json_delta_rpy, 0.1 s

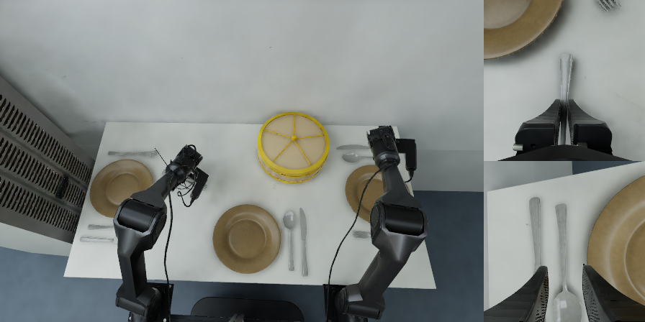R 459 -456 123, 25 -43 -87, -95 5 -30, 25. L 401 253 37, 11 37 -92, 93 -37 -4, 9. Camera 12 -1 990, 43 2 -90, 1 -100 -2

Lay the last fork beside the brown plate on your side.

{"left": {"position": {"x": -10.8, "y": -2.9, "z": 0.4}, "rotation": {"roll": -0.5, "pitch": 0.2, "yaw": 4.2}, "grip": 0.00}}
